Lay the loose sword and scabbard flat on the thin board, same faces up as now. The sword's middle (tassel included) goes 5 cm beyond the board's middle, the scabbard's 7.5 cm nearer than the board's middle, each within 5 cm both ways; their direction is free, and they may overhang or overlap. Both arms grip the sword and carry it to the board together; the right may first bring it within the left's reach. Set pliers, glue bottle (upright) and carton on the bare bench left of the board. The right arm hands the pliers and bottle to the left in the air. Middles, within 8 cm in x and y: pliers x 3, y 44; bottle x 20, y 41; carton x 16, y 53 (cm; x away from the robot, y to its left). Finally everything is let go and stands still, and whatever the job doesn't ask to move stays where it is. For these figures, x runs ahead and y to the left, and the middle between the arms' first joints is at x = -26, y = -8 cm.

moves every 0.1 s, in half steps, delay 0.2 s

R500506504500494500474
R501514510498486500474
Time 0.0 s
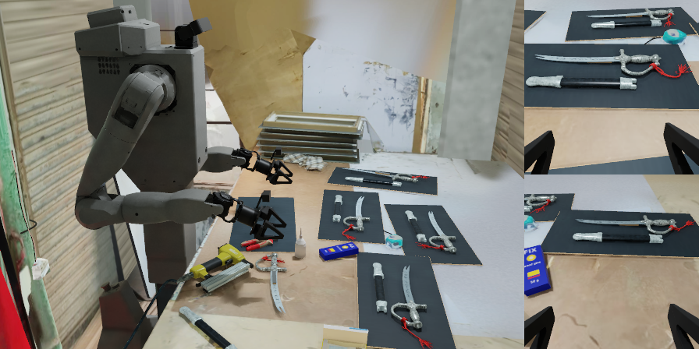C520 R513690620592536487487497401089e356682644 L525693748592538491490500400089e367682756

R500524520500470502486
R498538524498460504500
R498546524496452502500
R498536516496466502500
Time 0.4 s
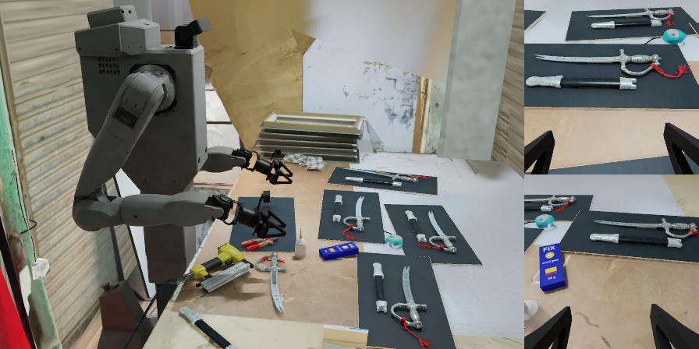C520 R514692624594535502502500400062e355681638 L525693748592538491490500401089e367682756

R500540518496462502500
R501542532498452502500
R500536524498462504500
R503536512494462503500
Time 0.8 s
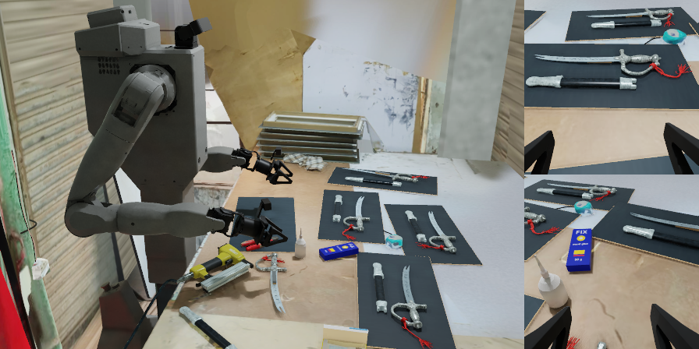C520 R513699629589535528530500405062e356679621 L525693748592538491490500401089e367682756

R505540530498450500500
R506556544498442502500
R515546525494456501500
R522534518494468501500
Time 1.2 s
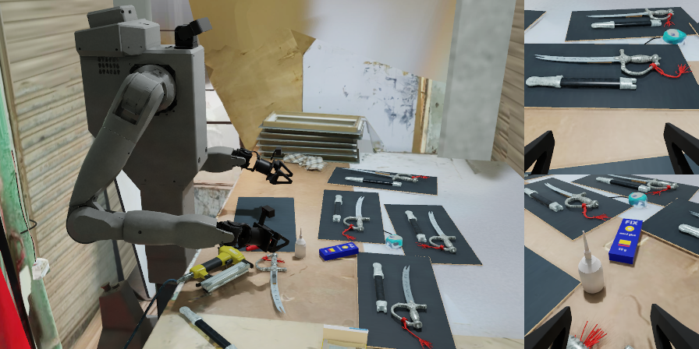C520 R512707638574535557561501420062e363678606 L525693748592538491490500401089e367682756

R520522516496482500500
R516516519498490500500
R509512509
R500512504
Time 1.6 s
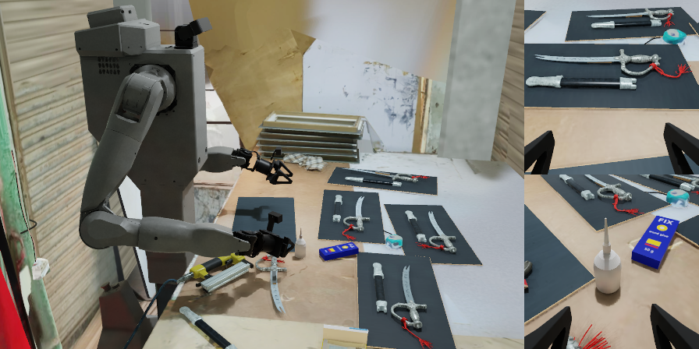C520 R516712641562536570575499434062e374678597 L525693748592538491490500401089e367682756

R498506498
R496508498
R498506500
R498506500
R498506500
R498504498
hold
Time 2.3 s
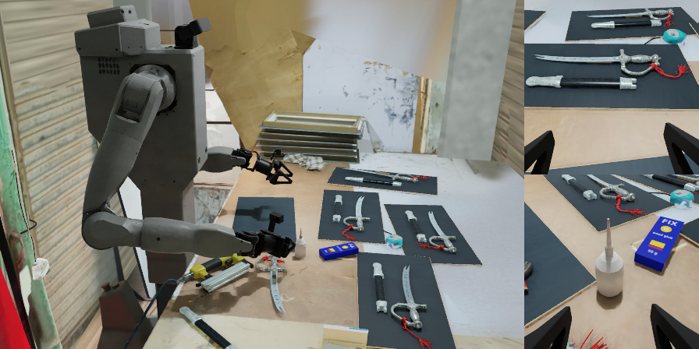C520 R517713643561536571576500435062e376679598 L525693748592538491490500401089e367682756

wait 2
R507508509
R516512519
R532522537
R547524550
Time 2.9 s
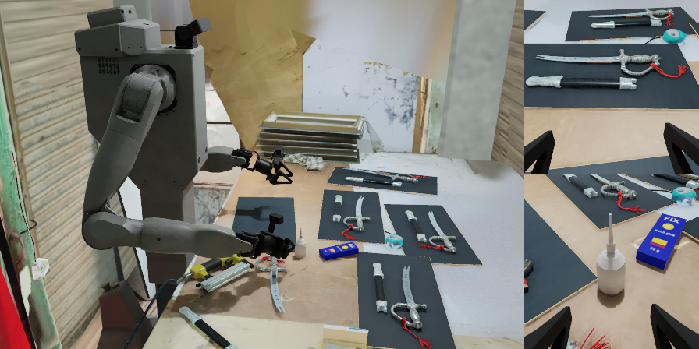C520 R516715644560537571576500435062e377679598 L525693748592538491490500401089e367682756

R550524553
R547520550
R540516536
R535510529
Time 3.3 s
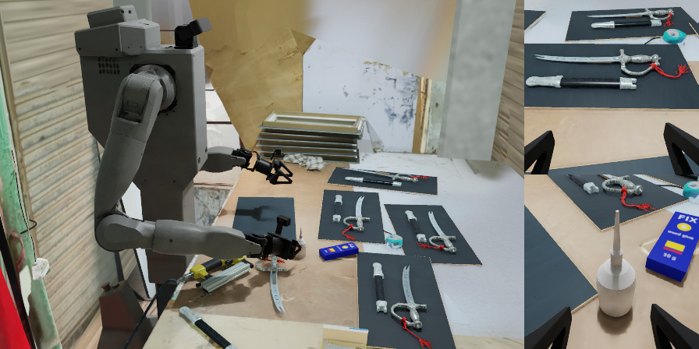C520 R523721653560537571577500436062e384683603 L525693748592538491490500401089e367682756

R524504518
R515502511
R507500505500502500460
R502500502500502500460
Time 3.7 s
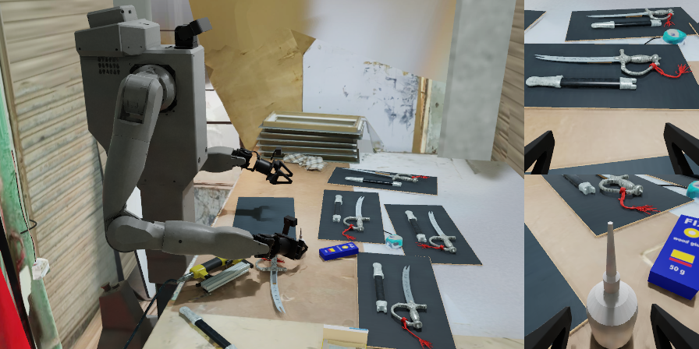C520 R529724658560537571576500435062e389685607 L525693748592538491490500401089e367682756

R502498502500500500460
R500498502500500500465
R500498500500500500465
R500498500500500500466
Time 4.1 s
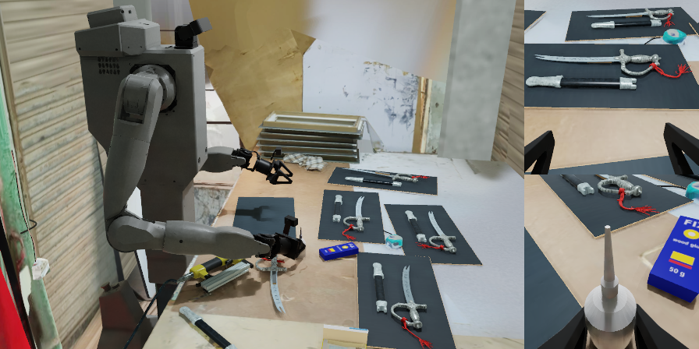C520 R529724658561537570576500435035e390685608 L525693748592538491490500401089e367682756

hold
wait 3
R500492500 L500502496500506500475
R500482500 L501504492500514502475
R501462510502498498490 L502508484502530502487
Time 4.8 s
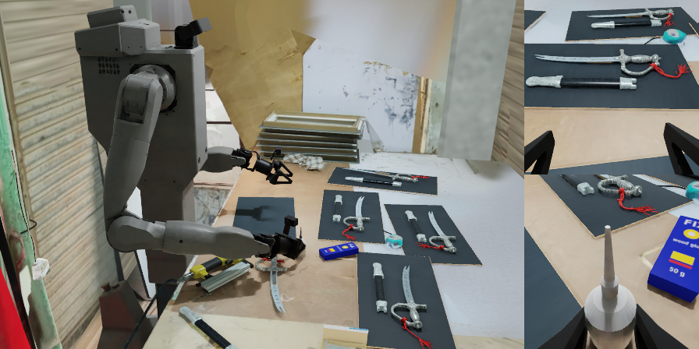C520 R529724658561537570576500435035e390685608 L525693747592538490490500401083e367682757

R500446520502494498490 L502510482502540504500
R497444551500484498490 L503514486504544504500
R498464540500486498490 L507506493504532502500
R501462552502482496490 L507506487504534502500
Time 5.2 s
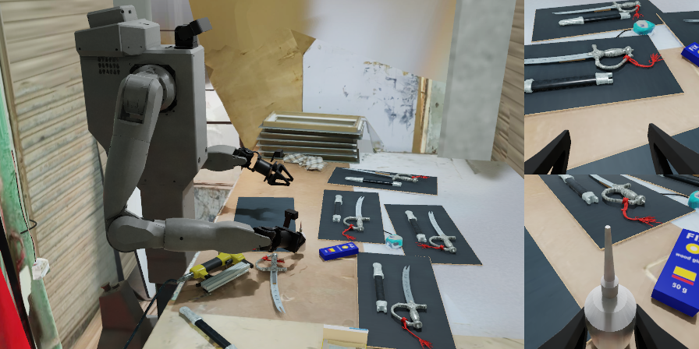C520 R529718662559537572577501437035e390685608 L524696743587540470468499405063e369681769

R503474530500488498490 L505504485502526502500
R499470570500476498490 L504508480504538502500
R493470611502462498490 L506508477502544502500
R500474582502472496490 L504508483502538502500
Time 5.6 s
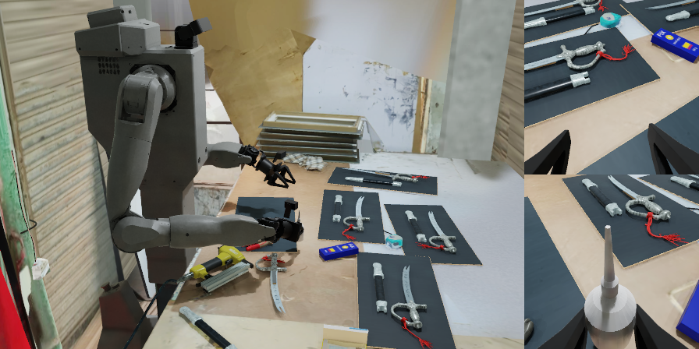C520 R528713671550538578584501446035e394685607 L525697739577542452447499415063e376680784

R510468581502474496490 L511508491506540499500
R504470602500464496490 L508510477506554499500
R496474619500460498490 L505516467506564501500
R509464606504468496490 L516508480508562499500
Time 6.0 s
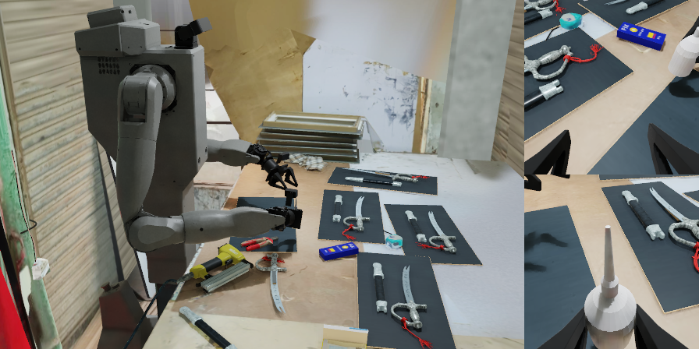C520 R525709690530538588594501467035e405686610 L524700734558544431424498435063e387677798

R507470572504478498490 L521502486508552497500
R511484527502490498490 L519498492506536497500
R508490515502494498490 L515502488504534498500
R503500506 L509504489502528500500
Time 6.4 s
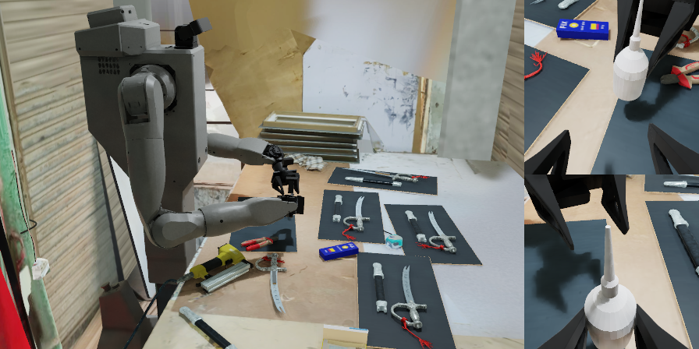C520 R524704710511536592599500488035e418687615 L524703728526547416405499470063e407673810

R500498504 L505510485504534502500
R500496502 L511506485506540497500
R500496502 L519500488506536495500
R500496502 L521494490502526496500
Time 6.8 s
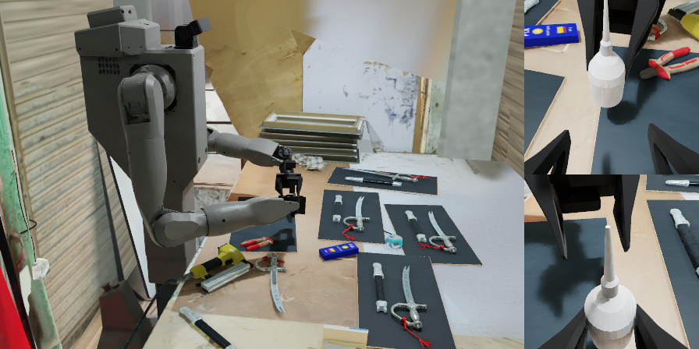C520 R525706710510537592599500489035e420686615 L522705724504548412400497494063e419672811

R502496502 L514494497502512496500
R500496500 L508498501
L498504500
L496504500
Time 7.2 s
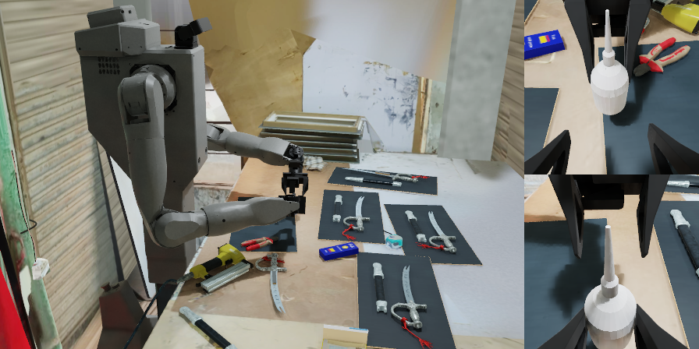C520 R525705710510537592599500489035e420686615 L526704722492550414400501509063e430671810

hold
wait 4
L499508490
L498516478
L496528456498502500500
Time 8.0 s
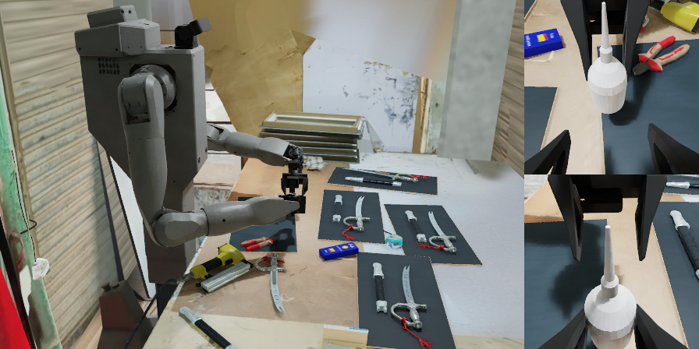C520 R525705710510537592599500489035e420686615 L526704722492550414400500510063e430671810

L494536438
L494534436
L501522446
L505510467
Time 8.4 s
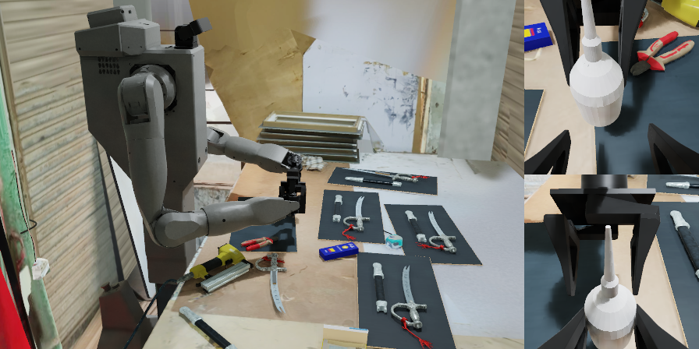C520 R525705710510537592599500489035e420686615 L523712715490551414401499511063e430674806

L506502483
L505498493500500500460
L504498496500500500460
L504498500500500500460
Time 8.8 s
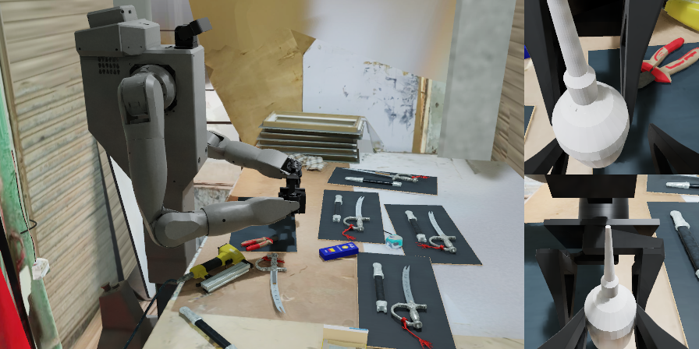C520 R525705710510537592599500489035e420686615 L523714708490550414401500511056e430676801

R504502500 L500498498500500502464
R504502500 L500498498500500502465
L500498498498500500465
hold
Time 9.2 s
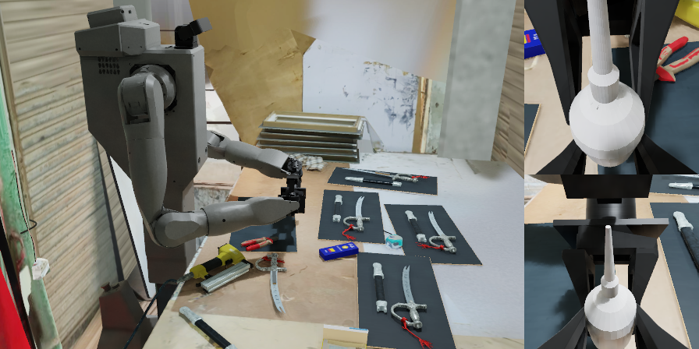C520 R524705710509537593600500490035e420686615 L524714709491550414401500511036e431676801

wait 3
R500500500498500500529
R500500500500500500529
R502500500500500500526
R496502500500498500507
R496502500
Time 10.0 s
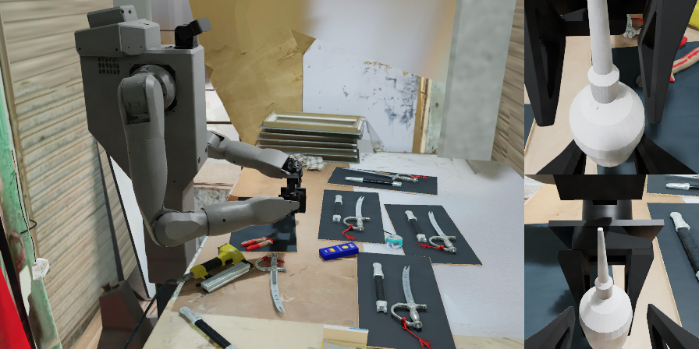C520 R525705711510537593599500489059e420686615 L523714709491550414401500511036e431676801

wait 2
R497498494 L500498502
R497496488 L501496506
R491492471498502500500 L505496526502496500490
R485488455496506500500 L509494545502492500490
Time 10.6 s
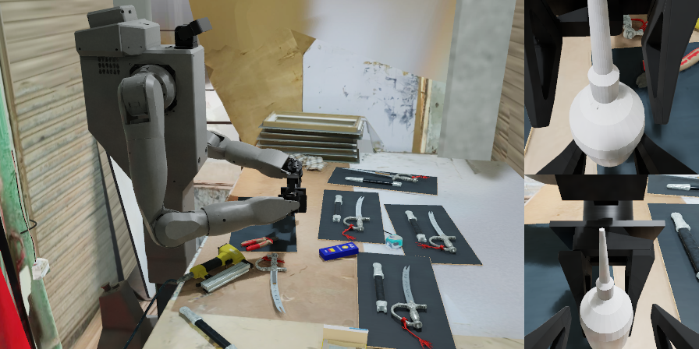C520 R525704711510536593599500490063e419686615 L523714709491550414401500511036e430676802

R466500437488518503500 L516496583502484500490
R447512429484528506500 L517504609502478502490
R428524443482532506517 L515516631502472502490
R436528462485526508517 L504516582502482502490
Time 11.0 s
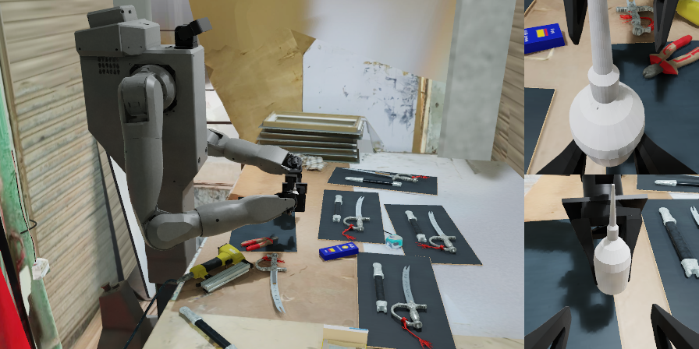C520 R523701701518540590598499481063e413686610 L527712719498549413400500503036e428674805

R435526470487526507509 L505522586502480502490
R449518475488524505500 L499516550500488502490
R447516469487528507500 L514510583500478498490
R451518473489524509500 L508510561502484500490
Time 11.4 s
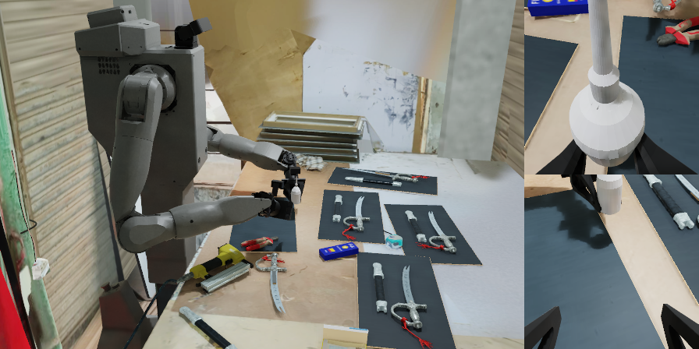C520 R511706693533550580592500462079e394685605 L529715737511550414401499487036e420671812

R428528461485534512500 L515512589502478500490
R412534448479548516500 L515520615500472502490
R395536436476558520500e339470556 L524518642500464500490
R383546437477562526500e331466581 L519528647502464502490
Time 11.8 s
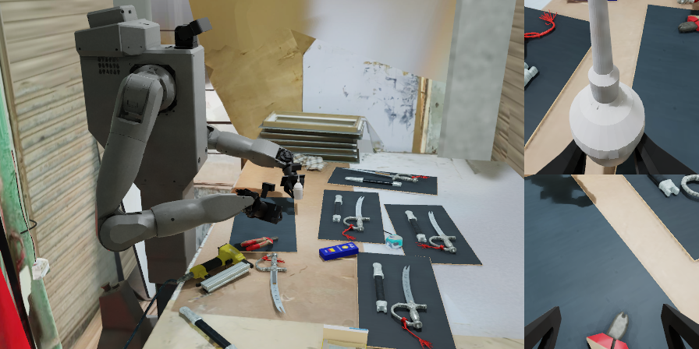C520 R503709686545559567583500444079e379683606 L533716752523549416404500473036e415669816

R379550438477566528500e332460607 L516528639502464502490
R396552442480560526500e354464611 L519526635500464502490
R412552446482554526500e380466610 L519524633500466502490
R439544468490536519500e420476588 L517532613500472500490
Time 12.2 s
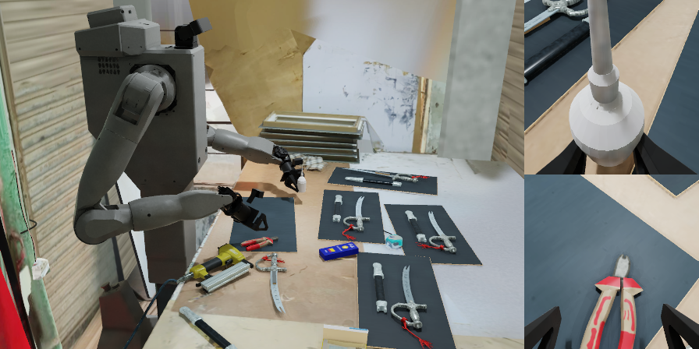C520 R491715677554571546565500424079e360680615 L538720782545550426414500448036e409667818

R465530493497518510500e460488558 L515538593502476500490
R490512503500506504500 L512544555500484500490
R504500496 L507546529500492500490
R503500494 L507534509
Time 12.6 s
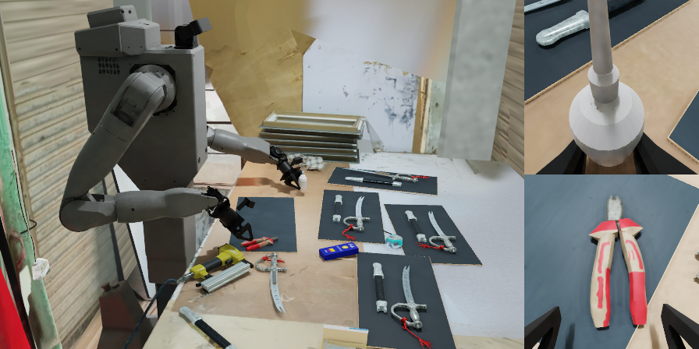C520 R481722673554578531548502412079e346676629 L541727804558551436426499432036e408667818

R504500498 L506524501
Re496500519 L506510501
Re494500521 L504508498
L500508498
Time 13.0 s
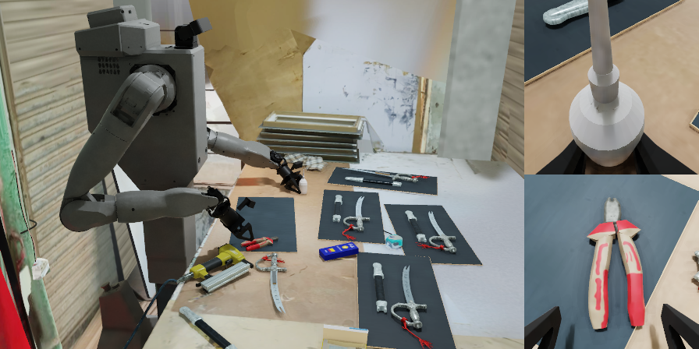C520 R481722672554578530548501412079e346676630 L542732806560550437428499431036e410668816

L498508498
L498508496
L498506498
L498506498
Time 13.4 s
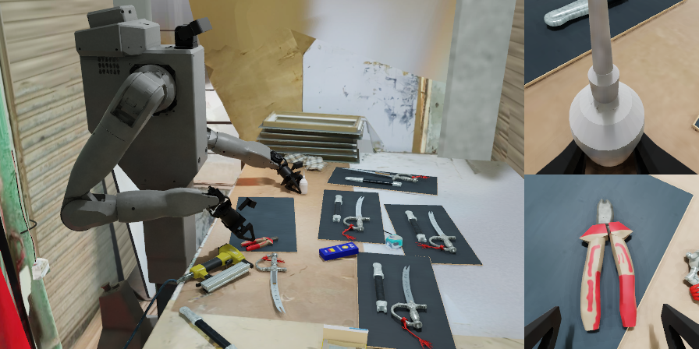C520 R482721671555578529547500412079e347676631 L543732806560550437428500431036e411669816

L498506498
L500506498
L500506498
L498504498
L498504498
L498506498
L498504498
L498504498
R502508502 L498506498500500500529
R504514504 L498504498500500500529
R513526509 L492500503500500502526
R521534512502502498500e515512533 L489496513500498502507
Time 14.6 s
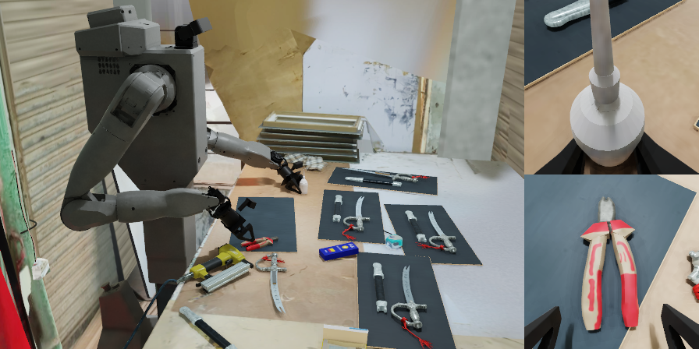C520 R482723671554579529547500412079e347677632 L543732806560549437427500432047e411669816

R525532514e518514538 L475480531
R523524514 L460462546
R519512508 L451448555
R514506501 L455434555
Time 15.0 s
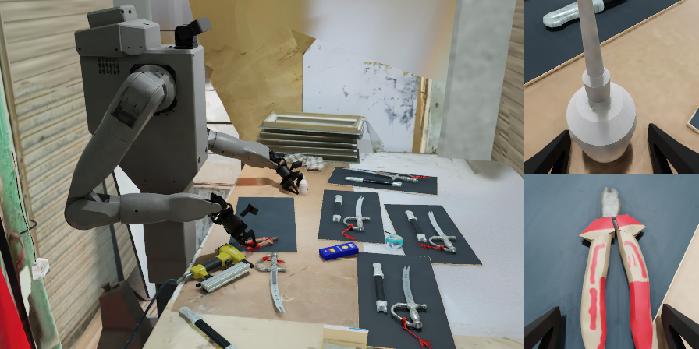C520 R484729674554578530547502411079e348678637 L540731807560549437428500431063e408668817

R508500499 L471426533
R504500500e500500520 L483428516
R504498498e498500524 L492448505
R504498500 L496464500
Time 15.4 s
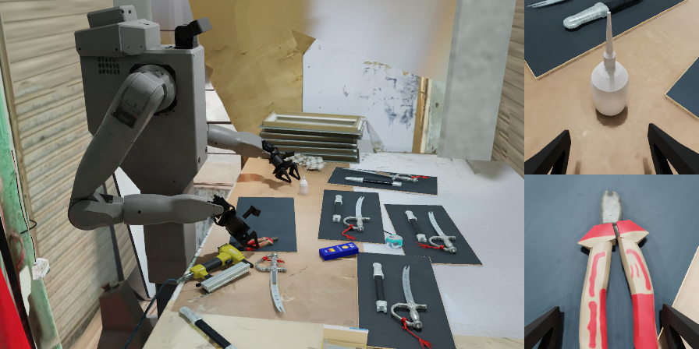C520 R486731675554578530547501412079e350679639 L533720817561550438429500430063e400662822

R500498504500500500460 L500480500
R500500502500500500460 L502486502
R502498500500500500460 L504484504
R502498498500500500460 L504484504
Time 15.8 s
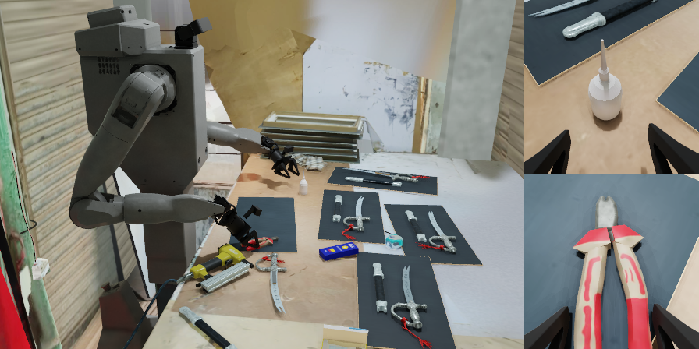C520 R487730675555578529546501411058e350679641 L532716816560550438428499430063e398660824

R500500500500500500460 L505486506
R500498500500500500460 L502488504
R500500500 L500494502
hold
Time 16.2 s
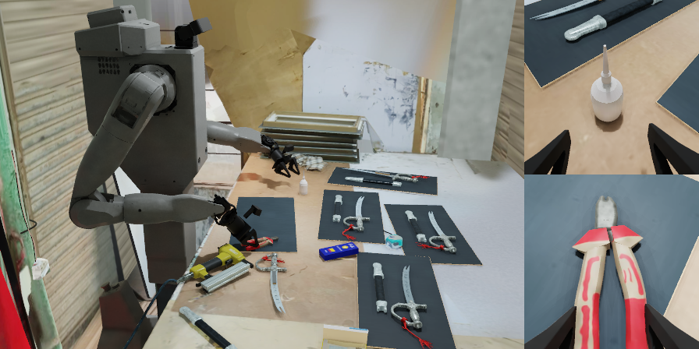C520 R487730675555578529546501411052e350679641 L532715817560550438428500431063e398660824

hold
hold
R500490502 L487498491502504500481
R500480500 L474494482502510502481
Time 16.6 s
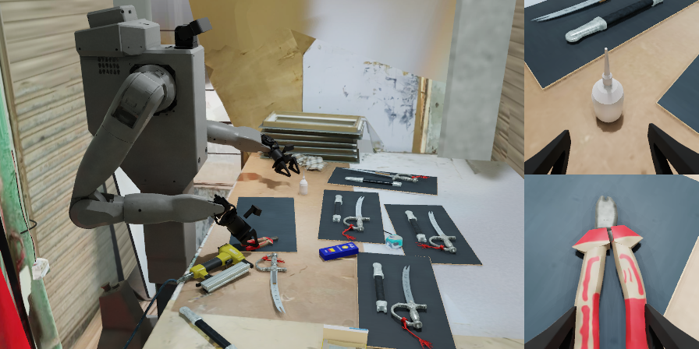C520 R487730675555578529546501411052e350679641 L532714817560550437428500431063e397660825

R509466509500494500490 L448488461505522506491
R520452516500488496490 L432482446509530505500
R542448538501472492490e555526468 L432474418511538505500
R563444550503462490490e588536455 L436472400513544507500
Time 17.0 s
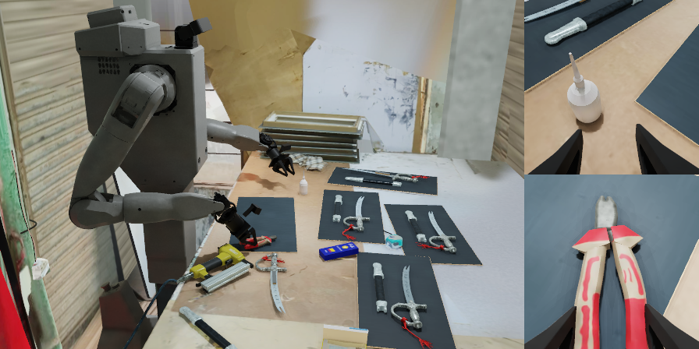C520 R486728676552580531548502412052e352680640 L526712811552552432421499438043e395657827

R583454568503452490490 L466466381513546507500
R594462579503444488490 L493462374515546505500
R601470590505434489490e690538433 L523458389512540501500
R581476566503448492490e649528459 L531460427510528497500
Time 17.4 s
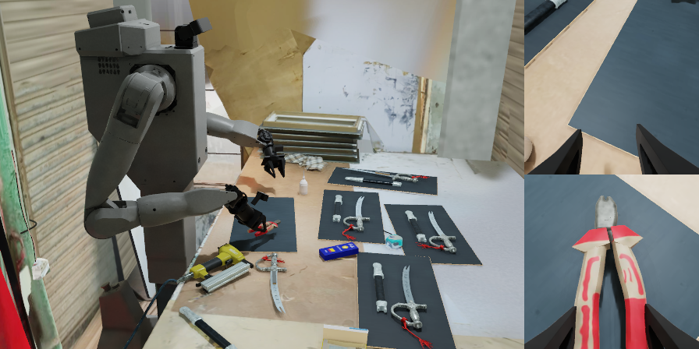C520 R494720687546577545568503427052e366685632 L513708790527560425407497464043e393650832

R595470583505440489490e680522466 L534468442508522497500
R576474561503456492490e637516482 L527474445508520497500
R584470574505446491490e662508488 L522480438508522499500
R567476550501462494490e618504496 L526476439506520497500
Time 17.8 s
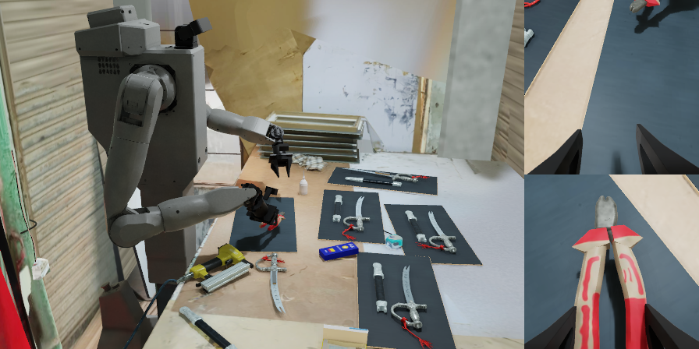C520 R504719698533574558585502448052e386689625 L518702774511564424401499484044e406648835

R579474563503454492490e643498502 L528476439506520497500
R561476544503470494490 L532472442506518495500
R557476547506472495490e598492510 L532478437506518495500
R553476549506470495490 L529484429506520495500
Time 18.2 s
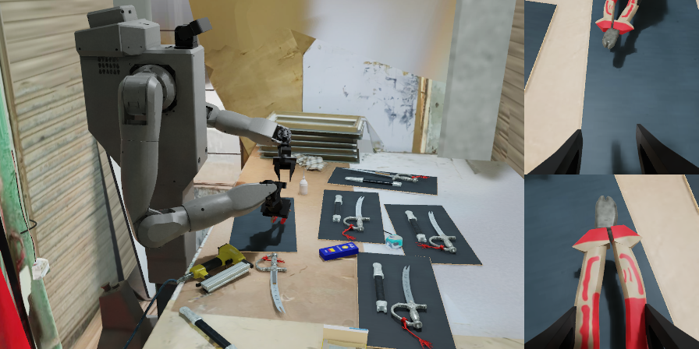C520 R513717708518573566596502472052e406690624 L519701761499568426400497499044e417650834

R542480536504478496490 L520494442504514496500
R530480521504488496490 L516498462502506496500
R515486511 L513496487
R506496503 L506500499
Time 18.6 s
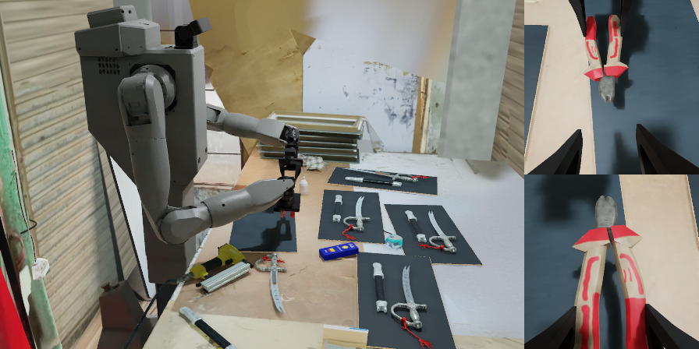C520 R521714716507571570599500490052e421688626 L523699750492570429401500511044e427653830

R502496504
R501494506
R501494506
R502494504
